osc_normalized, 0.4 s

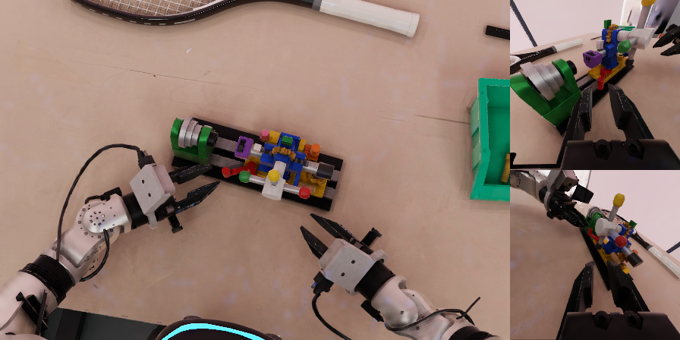R 263 -60 74, 53 80 -27, 83 -43 34, 19. L 304 99 55, 63 -76 -16, -77 -64 0, 23. Camera 81 -19 936, 27 6 -96, 22 -98 0

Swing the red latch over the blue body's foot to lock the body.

[-0.032, 0.077, -0.012, 0.298, 0.159, -0.045, 0.52, 0.000, 0.000, 0.000, 0.000, 0.000, 0.000, 0.44]
